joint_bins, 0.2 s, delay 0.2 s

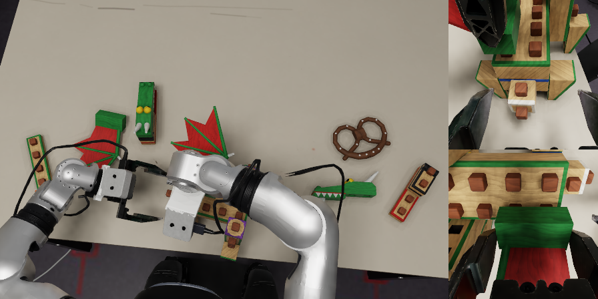R joints -120 -24 97 15 15 -10 75, 274 29 137, 13 -3 -99, 17 99 -1, 62. L joints -56 76 -66 11 -56 -20 -68, 250 105 101, -5 -89 -46, -99 11 -10, 77. Camera 99 -30 919, 30 3 -95, 9 -100 0

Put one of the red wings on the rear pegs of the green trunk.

129 129 129 128 127 128 127 64 128 128 128 128 128 128 128 241
